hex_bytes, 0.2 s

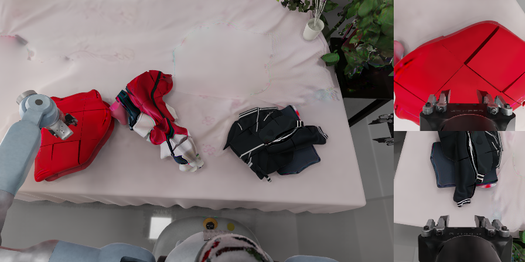R 578 787 294, -6 96 26, -23 -27 94, 49. L -509 960 366, -17 97 17, -70 0 -71, 50. Camera 1127, 0 94 35, 100 0 0

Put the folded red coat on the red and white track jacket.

8008008008008008008367F180281C800800800841
